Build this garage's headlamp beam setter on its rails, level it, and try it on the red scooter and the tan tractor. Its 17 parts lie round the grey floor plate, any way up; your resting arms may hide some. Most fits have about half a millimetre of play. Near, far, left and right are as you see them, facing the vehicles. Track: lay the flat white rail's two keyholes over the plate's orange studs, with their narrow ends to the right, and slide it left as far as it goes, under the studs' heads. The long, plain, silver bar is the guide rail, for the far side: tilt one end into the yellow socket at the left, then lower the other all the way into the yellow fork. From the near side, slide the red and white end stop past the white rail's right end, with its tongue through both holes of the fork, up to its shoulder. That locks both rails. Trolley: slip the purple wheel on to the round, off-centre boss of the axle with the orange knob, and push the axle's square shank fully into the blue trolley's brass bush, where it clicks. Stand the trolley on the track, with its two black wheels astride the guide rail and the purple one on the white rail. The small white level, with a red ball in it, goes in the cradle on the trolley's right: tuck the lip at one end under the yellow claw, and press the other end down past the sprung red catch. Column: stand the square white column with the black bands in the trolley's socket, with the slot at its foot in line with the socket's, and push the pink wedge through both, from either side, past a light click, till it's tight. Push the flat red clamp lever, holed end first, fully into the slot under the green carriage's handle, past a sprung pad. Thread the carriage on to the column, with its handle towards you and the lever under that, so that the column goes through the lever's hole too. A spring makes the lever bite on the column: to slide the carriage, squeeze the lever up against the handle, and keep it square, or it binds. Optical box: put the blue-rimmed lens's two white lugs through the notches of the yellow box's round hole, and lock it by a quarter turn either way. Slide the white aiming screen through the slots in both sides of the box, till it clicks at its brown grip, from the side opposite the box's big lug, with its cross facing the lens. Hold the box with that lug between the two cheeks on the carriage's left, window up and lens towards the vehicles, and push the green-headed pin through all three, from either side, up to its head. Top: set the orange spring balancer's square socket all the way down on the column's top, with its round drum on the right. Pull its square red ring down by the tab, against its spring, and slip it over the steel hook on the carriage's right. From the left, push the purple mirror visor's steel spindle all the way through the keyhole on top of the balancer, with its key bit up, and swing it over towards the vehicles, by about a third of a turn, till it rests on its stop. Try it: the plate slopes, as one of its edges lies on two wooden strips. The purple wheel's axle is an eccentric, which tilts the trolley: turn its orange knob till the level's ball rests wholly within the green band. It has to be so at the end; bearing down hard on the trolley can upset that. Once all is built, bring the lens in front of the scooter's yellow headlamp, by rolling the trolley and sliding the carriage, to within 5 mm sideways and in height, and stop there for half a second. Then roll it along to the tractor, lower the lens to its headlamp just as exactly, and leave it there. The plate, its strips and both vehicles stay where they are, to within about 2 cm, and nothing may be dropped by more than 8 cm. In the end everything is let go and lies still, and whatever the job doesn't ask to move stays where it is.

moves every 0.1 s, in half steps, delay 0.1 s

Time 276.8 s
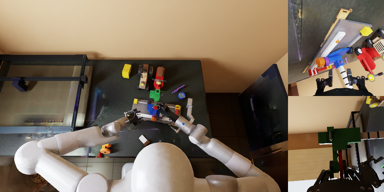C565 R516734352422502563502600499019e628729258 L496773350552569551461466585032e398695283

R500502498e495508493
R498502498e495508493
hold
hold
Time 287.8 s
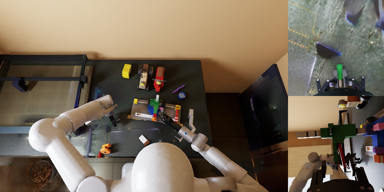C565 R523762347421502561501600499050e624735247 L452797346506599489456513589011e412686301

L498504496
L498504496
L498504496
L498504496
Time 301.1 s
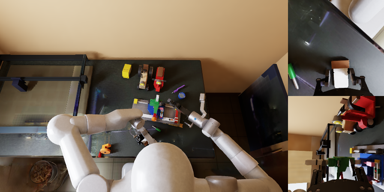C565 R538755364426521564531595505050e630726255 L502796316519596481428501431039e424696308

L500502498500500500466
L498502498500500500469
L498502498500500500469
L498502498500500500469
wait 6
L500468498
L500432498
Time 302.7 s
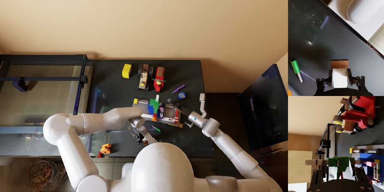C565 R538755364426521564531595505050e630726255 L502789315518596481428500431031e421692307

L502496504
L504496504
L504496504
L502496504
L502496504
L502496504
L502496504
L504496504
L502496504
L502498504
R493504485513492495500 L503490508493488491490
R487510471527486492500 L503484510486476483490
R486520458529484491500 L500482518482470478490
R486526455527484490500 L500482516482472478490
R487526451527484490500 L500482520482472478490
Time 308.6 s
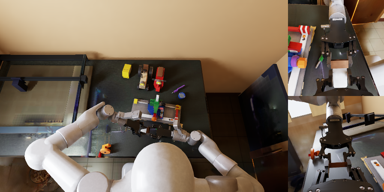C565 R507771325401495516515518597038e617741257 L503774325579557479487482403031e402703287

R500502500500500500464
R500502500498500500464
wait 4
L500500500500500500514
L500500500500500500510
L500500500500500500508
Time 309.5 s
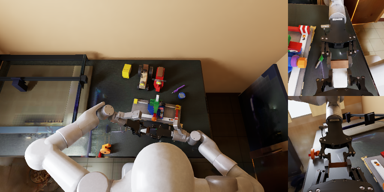C565 R507771325401495516515519597038e617741257 L503774325579557479488481403036e402703287

hold
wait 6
L471480507
L444460515
L456468518
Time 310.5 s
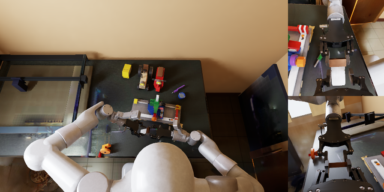C565 R507771325401495516515519597038e617741257 L500772325579557478487480403040e402702286

L485488513
hold
hold
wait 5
L491502529504484500519
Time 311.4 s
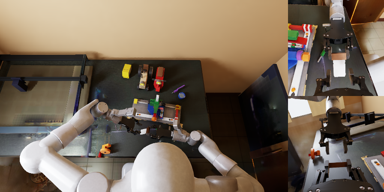C565 R507771325401495516515519597038e617741257 L496769327579557479488481403040e400700284

L482506559506470501519
L484506539502478500514
L484506539502480500500
L478508558504472500500
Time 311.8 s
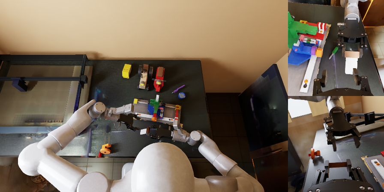C565 R507771325401495516515519597038e617741257 L494769335582557493502485401059e398700282

L477508552502476502500
L477508550502478502500
L476506562504474500500
L476506558502474500500e499516492
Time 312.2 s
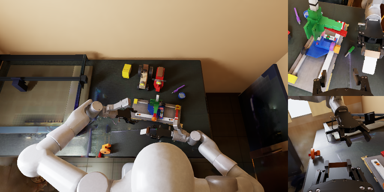C565 R507771325401495516515519597038e617741257 L491770347581558509519488403059e398701281

L476508558502474502500e501518494
L474508564502474500500
L474508562502476500500
L476508564504474500500
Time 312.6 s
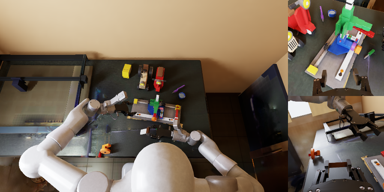C565 R507771325401495516515519597038e617741257 L485771361578557525537490408059e398703280

L476508566504474500500
L476510564502476502500
L476510566502474502500
L478508566502474500500e513526509
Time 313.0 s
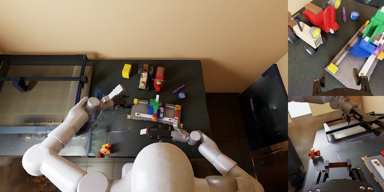C565 R507771325401495516515519597038e617741257 L481772375572557541553493416059e400705282

L478510562502476500500e515528507
L478510564504474500500
L476510566504472500500
L480510560502476500500
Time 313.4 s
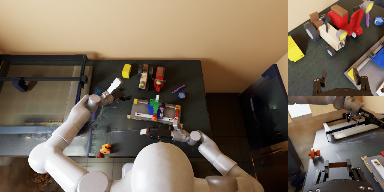C565 R507771325401495516515519597038e617741257 L476772389562555555568495427059e403709285

L480512560502474500500
L480512564502470500500
L485512551502476500500
L487514553502476500500
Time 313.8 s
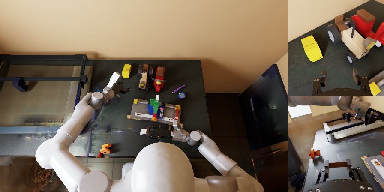C565 R507771325401495516515519597038e617741257 L472774402550554567581497442059e408713289

L482516559504470500500
L490512543502478500500e531532513
L495512534502480500500e529530509
L491514533502478500500
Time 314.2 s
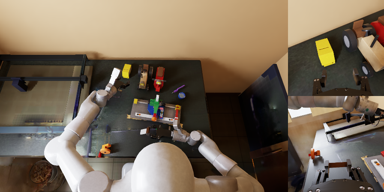C565 R507771325401495516515519597038e617741257 L469775413537552577590499457059e414717293

L497514528502480500500
L496510524502484500500
L500512518502486500500
L499512514500486500500
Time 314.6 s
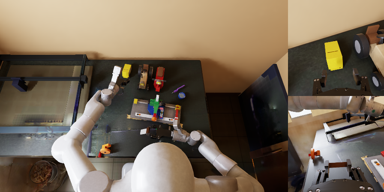C565 R507771325401495516515519597038e617741257 L467777419526551582595500469059e419720295

L501510510500488498500
L499508510502490500500
L499510510500490500500
L501510510500490500500
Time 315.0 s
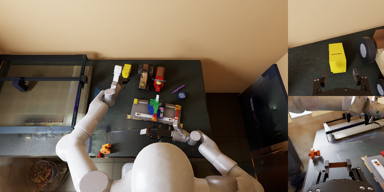C565 R507771325401495516515519597038e617741257 L467778422520550585597500477059e422722297

L501510508500490500500
L500508504
L500506500
L498504498
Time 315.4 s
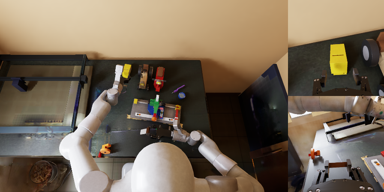C565 R507771325401495516515519597038e617741257 L468779423515550585598500482059e425723298

hold
hold
hold
hold
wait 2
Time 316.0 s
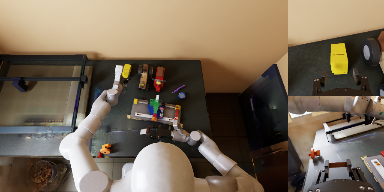C565 R507771325401495516515519597038e617741257 L467779423515550585598500482059e426724298

hold
L502510516
L505520531
L507518533
L506514527
L502506516
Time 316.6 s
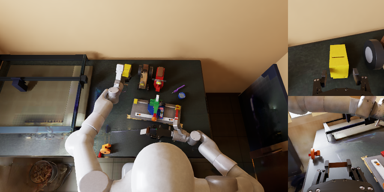C565 R507771325401495516515519597038e617741257 L468783428515550585598500482059e431724301

L501504514
L500504516
L502504516
L503504514
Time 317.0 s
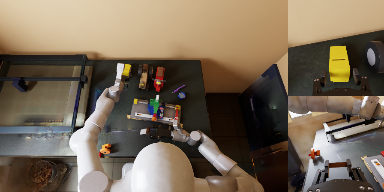C565 R507771325401495516515519597038e617741257 L469785430515550585598500483059e436724303

L499502510
L499502510
L501502512
L501500508
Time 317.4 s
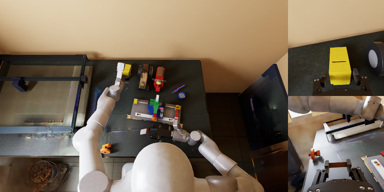C565 R507771325401495516515519597038e617741257 L469786432515550585598500483059e439724305

L499498506
L499498506
L500498504500502500460
L502498502500502500460
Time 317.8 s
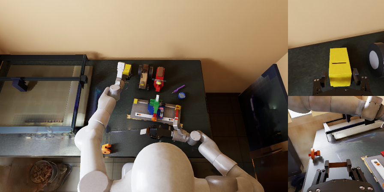C565 R507771325401495516515519597038e617741257 L469786433516550585598499482054e441723305

L498498502500500502460
L496498502500500502460
L498496502502500502460
L500496502502500500460
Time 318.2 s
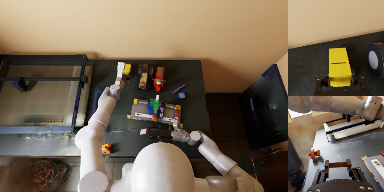C565 R507771325401495516515519597038e617741257 L470786433516550585598499482046e441723306

hold
hold
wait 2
L498464502
L498430502
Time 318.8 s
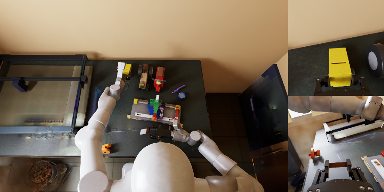C565 R507771325401495516515519597038e617741257 L470785433516550585598500482046e440723305

L498442504
L502474504
hold
hold
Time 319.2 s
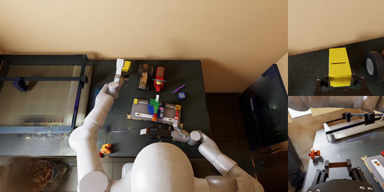C565 R507771325401495516515519597038e618740257 L469777434516549586598500482046e434721304

hold
R502478496503494486490 L490498475492514495490
R505458492507488472490 L480498452487528489490
R509436493511484469490 L461496442487532487490
R513428495511484469490 L468498439487532487490
R511432495511482469490 L472498435487534487490
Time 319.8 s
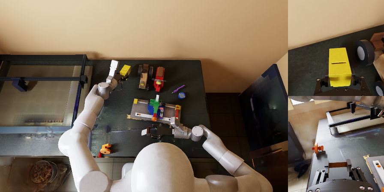C565 R507763323401513507509514599038e624733260 L467777424536554576592489463046e424718300

R507442495511482467490 L472496435487534487490
R498472496511484469490 L470498435489532487490
R492496497511486471490 L472500433491530487490e476498480
R492504499506490482490 L478500458495518491490e487504487
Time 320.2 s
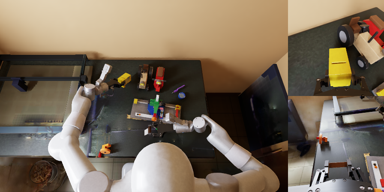C565 R508756322406535498500507600038e628726266 L464776409560554559578476443046e416715296

R494494499502496496490 L484502456495516489490
L490502439495526487490
L483506450497520494490
L485508450497518494490
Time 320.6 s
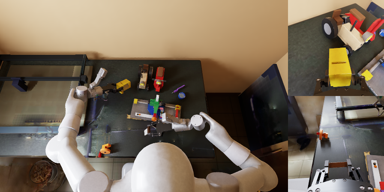C565 R507756322408539496498505600038e627726269 L461776399573551546566468432046e414715294

L492504435497524490490
L488508441497520492490
L492508439499520494490
L498506432501524492490
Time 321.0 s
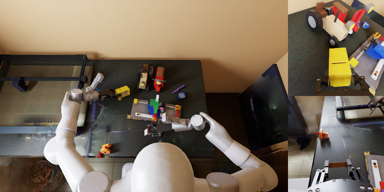C565 R507756322408539496498505600038e627725269 L460776387582546533552463423046e413715293

L497508429501524492490
L501510430501524494490
L503508428502522496490
L507506424504524496490
